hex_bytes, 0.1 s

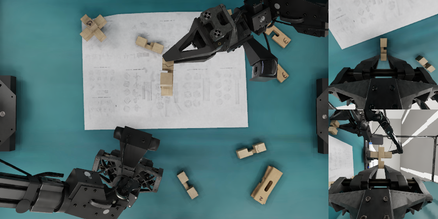R 11 465 100, -87 0 -50, -1 -100 1, 19. L -75 682 -105, 7 97 24, 95 1 -30, 27. Camera 698, 0 100 2, 100 0 0

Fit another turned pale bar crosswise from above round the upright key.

800800800800800800FFF800800800800800800FFF
